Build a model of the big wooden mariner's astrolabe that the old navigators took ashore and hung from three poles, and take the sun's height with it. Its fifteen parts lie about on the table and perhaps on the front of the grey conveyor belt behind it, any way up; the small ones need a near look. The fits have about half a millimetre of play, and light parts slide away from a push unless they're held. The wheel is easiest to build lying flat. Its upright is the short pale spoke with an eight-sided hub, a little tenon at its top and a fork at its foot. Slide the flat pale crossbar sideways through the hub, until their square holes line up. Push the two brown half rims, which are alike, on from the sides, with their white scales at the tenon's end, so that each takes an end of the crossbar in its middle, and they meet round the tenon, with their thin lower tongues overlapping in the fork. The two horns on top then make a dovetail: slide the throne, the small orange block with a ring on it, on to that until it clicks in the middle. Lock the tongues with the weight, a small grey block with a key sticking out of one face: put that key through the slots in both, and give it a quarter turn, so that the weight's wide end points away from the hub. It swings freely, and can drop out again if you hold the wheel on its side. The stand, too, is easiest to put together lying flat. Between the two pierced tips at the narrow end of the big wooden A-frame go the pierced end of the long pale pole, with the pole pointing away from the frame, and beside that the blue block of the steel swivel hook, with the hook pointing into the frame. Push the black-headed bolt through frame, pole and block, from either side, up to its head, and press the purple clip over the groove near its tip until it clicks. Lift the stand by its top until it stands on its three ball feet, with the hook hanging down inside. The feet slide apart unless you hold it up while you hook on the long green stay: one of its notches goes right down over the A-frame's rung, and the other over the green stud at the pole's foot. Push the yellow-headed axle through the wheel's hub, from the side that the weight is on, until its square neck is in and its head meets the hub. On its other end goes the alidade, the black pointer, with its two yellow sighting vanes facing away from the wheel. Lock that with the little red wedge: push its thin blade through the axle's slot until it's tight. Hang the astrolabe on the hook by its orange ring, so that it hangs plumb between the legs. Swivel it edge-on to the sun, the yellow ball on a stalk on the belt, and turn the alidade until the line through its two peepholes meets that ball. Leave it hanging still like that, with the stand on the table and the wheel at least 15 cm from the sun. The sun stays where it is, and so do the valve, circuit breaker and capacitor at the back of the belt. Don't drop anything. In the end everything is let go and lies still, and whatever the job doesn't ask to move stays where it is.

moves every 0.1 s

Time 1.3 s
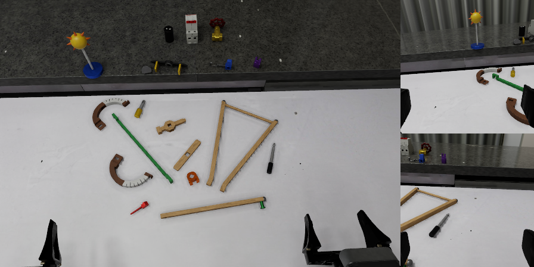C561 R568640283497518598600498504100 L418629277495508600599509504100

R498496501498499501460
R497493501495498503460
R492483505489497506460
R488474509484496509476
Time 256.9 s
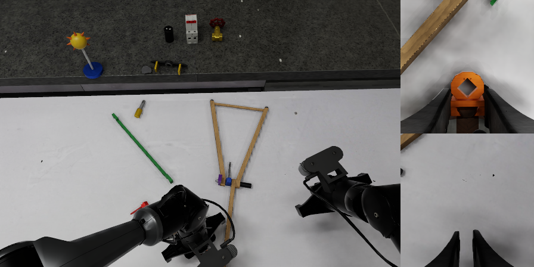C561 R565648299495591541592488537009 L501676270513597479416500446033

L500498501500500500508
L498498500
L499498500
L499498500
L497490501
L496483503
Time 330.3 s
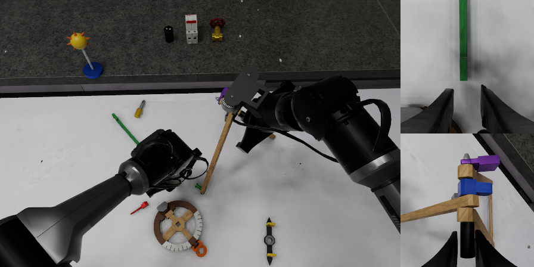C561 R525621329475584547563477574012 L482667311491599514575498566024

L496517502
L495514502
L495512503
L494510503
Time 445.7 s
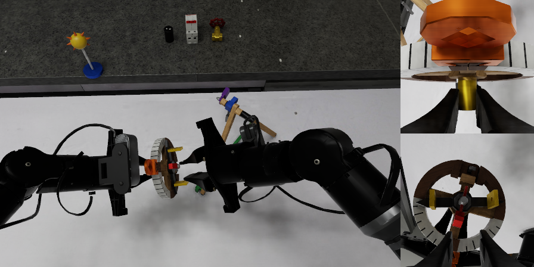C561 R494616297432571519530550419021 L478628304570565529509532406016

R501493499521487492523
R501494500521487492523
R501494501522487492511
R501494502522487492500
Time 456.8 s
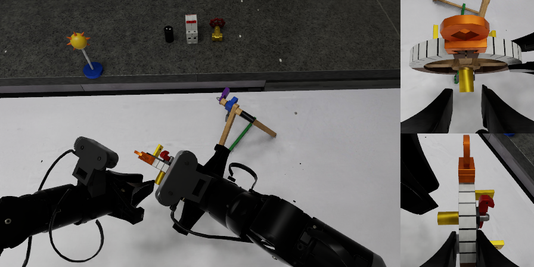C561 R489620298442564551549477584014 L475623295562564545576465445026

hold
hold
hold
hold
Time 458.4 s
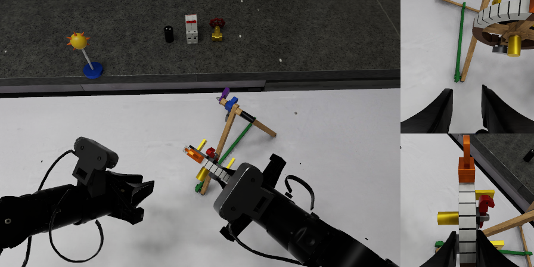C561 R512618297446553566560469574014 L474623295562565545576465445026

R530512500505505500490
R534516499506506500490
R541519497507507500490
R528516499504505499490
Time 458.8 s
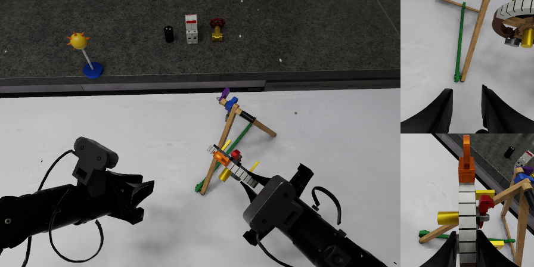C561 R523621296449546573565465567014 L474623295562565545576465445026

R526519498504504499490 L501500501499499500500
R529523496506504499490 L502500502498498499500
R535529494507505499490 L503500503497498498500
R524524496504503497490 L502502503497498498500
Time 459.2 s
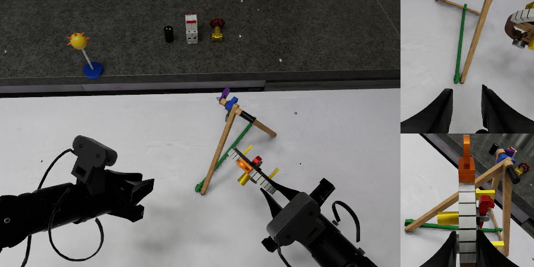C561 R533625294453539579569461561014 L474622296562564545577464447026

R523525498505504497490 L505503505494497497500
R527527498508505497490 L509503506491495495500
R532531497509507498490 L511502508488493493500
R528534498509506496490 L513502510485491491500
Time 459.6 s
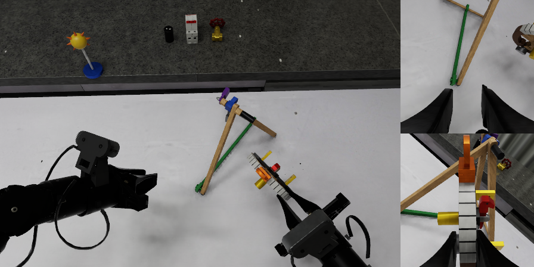C561 R543632292458530586573454551014 L476622298562565544578456456026

R523534499508504496490 L515503511483490490500
R509530503503499499490 L517503512481489489500
R497526506497494502490 L518503512481489489500
R487521511489489508490 L519503511480489489500
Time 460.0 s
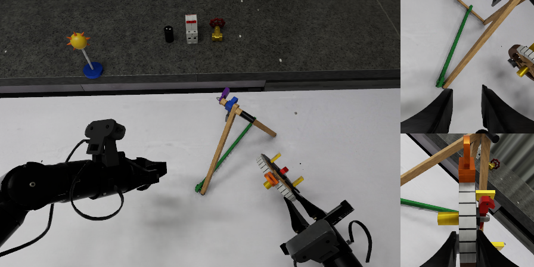C561 R546638293459524588570447548014 L480623304564566540577441476026

R483523513483487512490 L519503511480490489500
R487520517480489516490 L520504510480490489500
R494516521480492518490 L520504510480489489500
R502515523480495519490 L519504509480489489500
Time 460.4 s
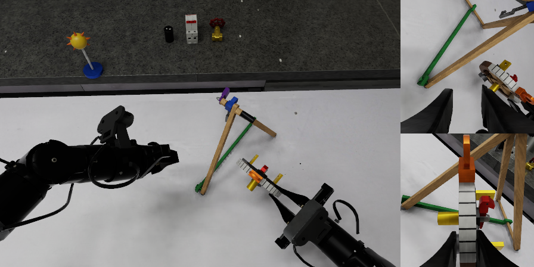C561 R540643298441534573564465568014 L486626309566567535571430500026

R506515524480496520490 L519503508480489489500
R510516526481498519490 L520503508480490489500
R512515529483499519490 L520503508480490489500
R509514530486501517490 L520503507480490489500
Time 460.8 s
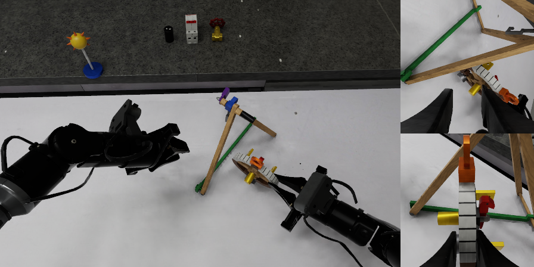C561 R541648306429536561561489578014 L491628314568567531562425525026

R504513530488503515490 L520502506480490489500
R497510529492504511490 L518501504481491490500
R492507528494505508490 L517500502483493491500
R494505520496506506490 L512498498489496494500
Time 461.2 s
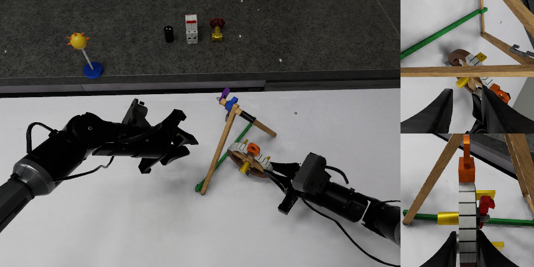C561 R539650313425535556559498581014 L495632319570566527551427546026

R496505519496507505490 L510495495492499495500
R497506519496507504490 L508493493495500496500
R497506520496507504490 L507493492496500496500
R499505516496507504490 L506493492497501497500
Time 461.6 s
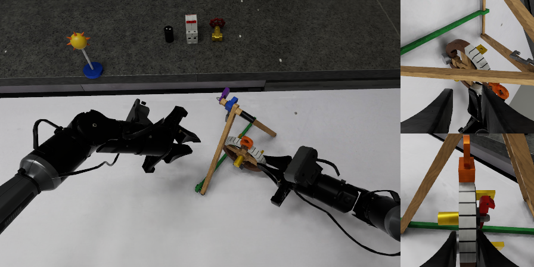C561 R536650317424534556559499581014 L496632320570566526548428551026

R500505514496507504490 L506493491497501497500
R501504513496507504490 L506492491498502497500
R501504514496507504490 L505492491499502497500
R501504514497507504490 L505492491499502497500
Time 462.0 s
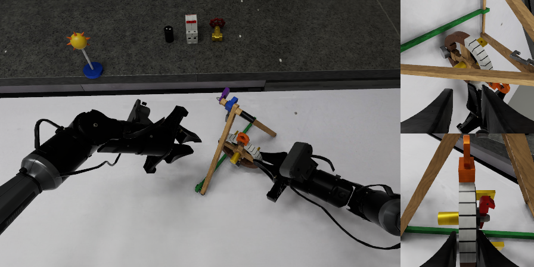C561 R534650320424535555559499581014 L496632319571566526547429552026

R501504513497507503490 L504493492
R502504512497507503490 L502494494
R503504511497507503490 L500495496
R504504509497507503490 L500498497
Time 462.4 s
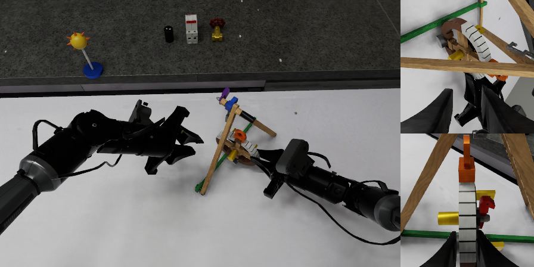C561 R533651321424535555559499581014 L497630318572564525547428551026

R505504508497507503490 L499500499
R505504507497507503490
R505503507497507503490
R505503506497507503490
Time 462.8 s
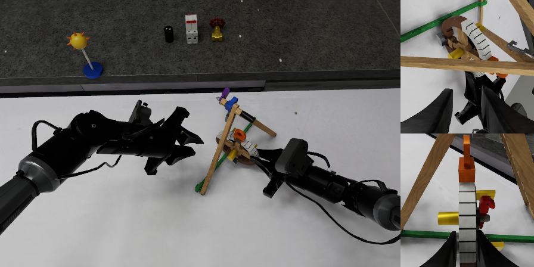C561 R533651322425535556560500580014 L497630318573564524547428551026

R506503506497507504490
R505503505497506503490
R503503502498504502490
R502503499
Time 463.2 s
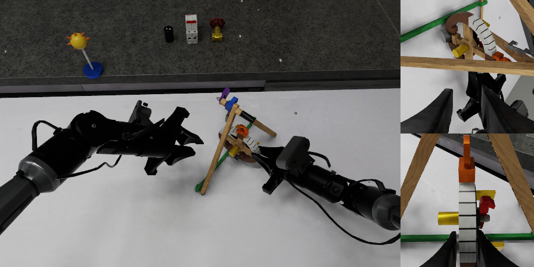C561 R534651324427534559564503577014 L497631318573564524547428551026

R500502498
hold
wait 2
R499499503
R497499507501499500490
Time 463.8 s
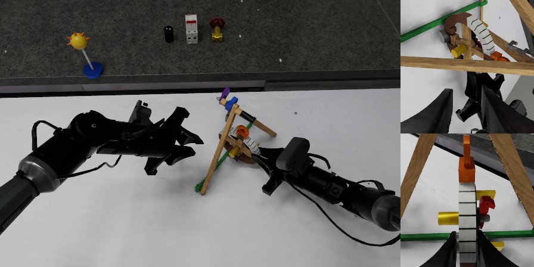C561 R534652323427535559564504576014 L497631318573564524547428551026

R496498510501498499490
R496496514
R495495515
R493496514
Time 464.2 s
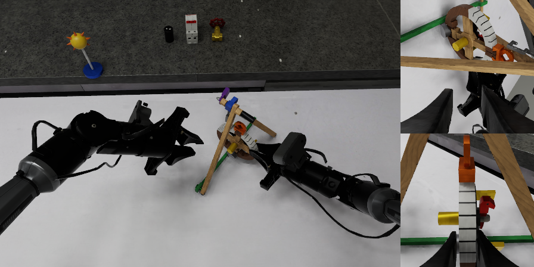C561 R533652327427535559563503577014 L497631318573564524547428551026

R493496513
R493495513
R493494513
R494493512
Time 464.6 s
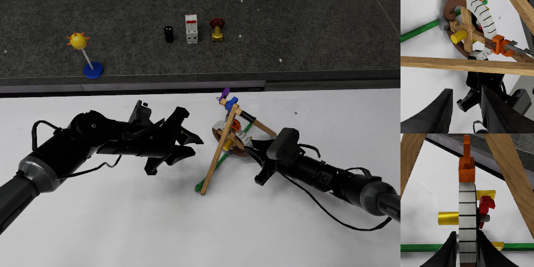C561 R530653329426536558563503578014 L497631318573564524547428551026

R496493509
R496492508
R496492508
R496492508502499500490
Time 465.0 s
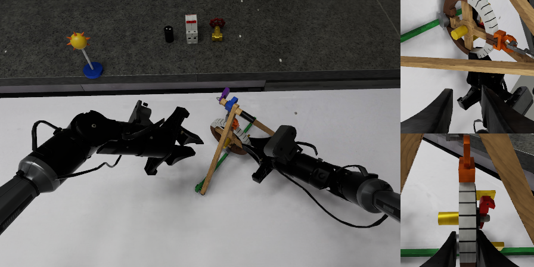C561 R529653331427536558563503578014 L497631318573564524547428551026

R496491508
R496491507
R497491506
R498492505
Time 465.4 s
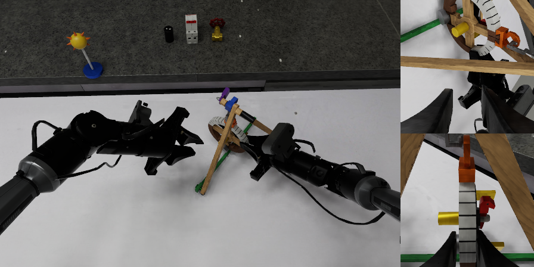C561 R527652332426535557562504578014 L497631318573564524547428551026

R499493505
R499493504
R499493504
R499494503
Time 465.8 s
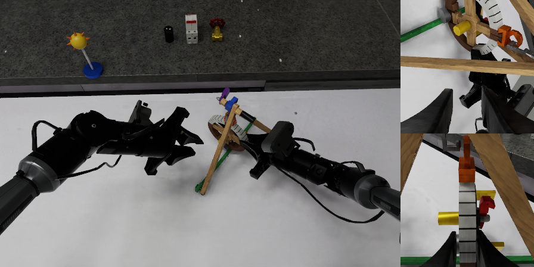C561 R527651332426535558562503578014 L497631318573564524547428551026

R500496501
R500497500
R500497500
R500497500
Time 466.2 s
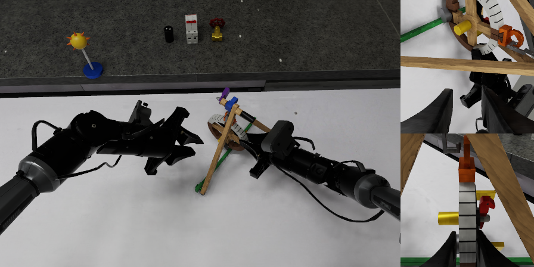C561 R527651333426535557562503578014 L497631318573564524547428551026

R500497501
R500498500
hold
hold
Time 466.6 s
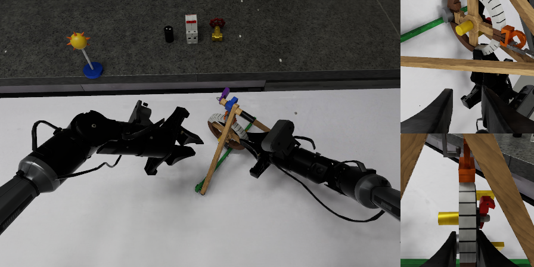C561 R527650333426535558562502578014 L497631318573564524547428551026

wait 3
R499501499
R498501497
R498501497
R498501496
R498502495
R498502495
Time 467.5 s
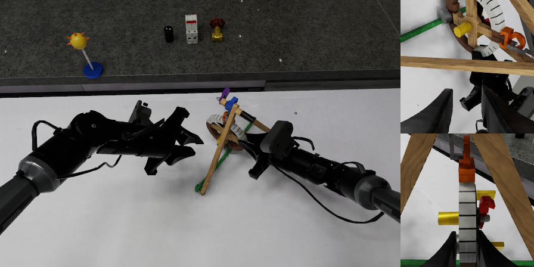C561 R526650332426535557562502579014 L497631318573564524547428551026

R498502496
R498502496
R499502496
R499502496
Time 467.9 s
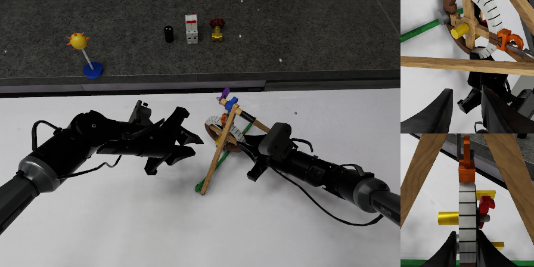C561 R525650330426535557562502579014 L497631318573564524547428551026

R499503496
R499503497
R500503498
R501502499
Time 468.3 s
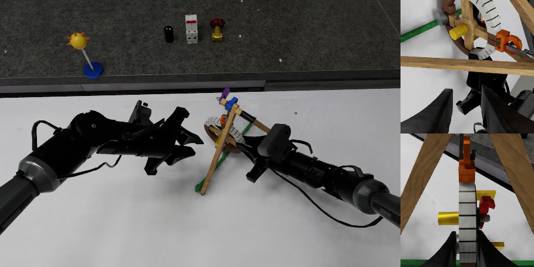C561 R525650330426535557562502579014 L497631318573564524547428551026

R501502499
R501502499
R501502499
hold
hold
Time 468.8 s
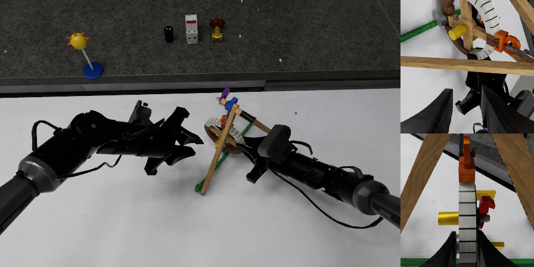C561 R525650330426535558562502578014 L497631318573564524547428551026

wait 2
R500501501
R500502501
R501504502
R501505502
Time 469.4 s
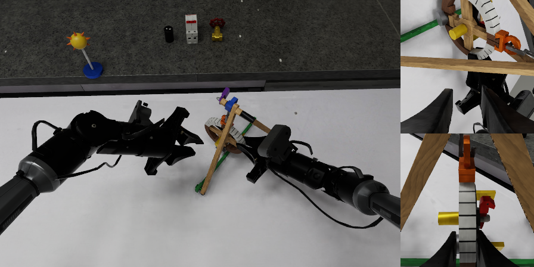C561 R525650330426535558562501578014 L497631318573564524547428551026

R501506502499499501490
R502506503499497502490
R503503504500493502490
R502500504500489501490
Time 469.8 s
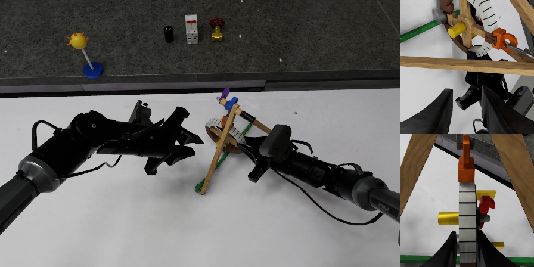C561 R526652331424534555559502580014 L497631318573564524547428551026

R502500504500486500490
R502500503499485500490
R502501502499488501490
R501501501499491501490
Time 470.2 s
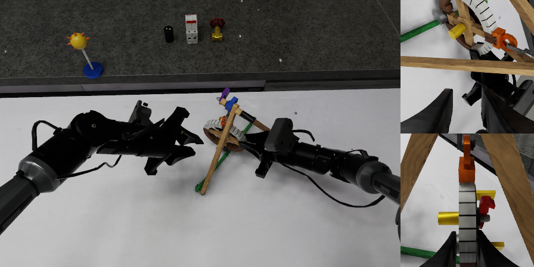C561 R526652332417534544547501588014 L497631318573564524547428551026

R501501501499495501490
hold
R502501501
R502500502
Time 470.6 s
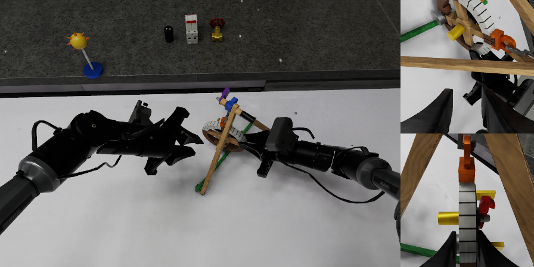C561 R526652332415534541544501590014 L497631318573564524547428551026

R502500502
R501501501
R501500501
hold
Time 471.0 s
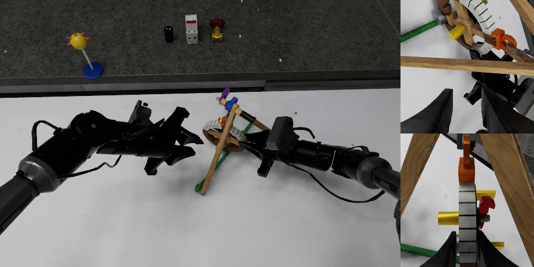C561 R526652332415534541544502590014 L497631318573564524547428551026

hold
hold
hold
R500500500500500500514
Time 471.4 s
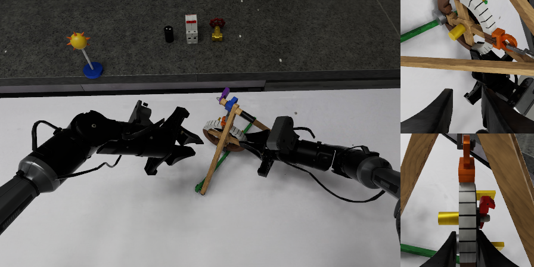C561 R526652332415534541544502590015 L497631318573564524547428551026

hold
hold
R501503500499501499490
R502504500499501499490
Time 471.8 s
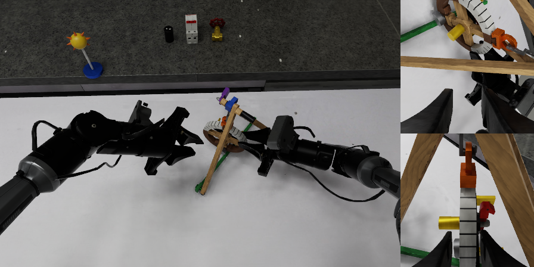C561 R526651332414533540543502590019 L497631318573564524547428551026

R501504500499501499495
R501504500
R501503500
R501503500
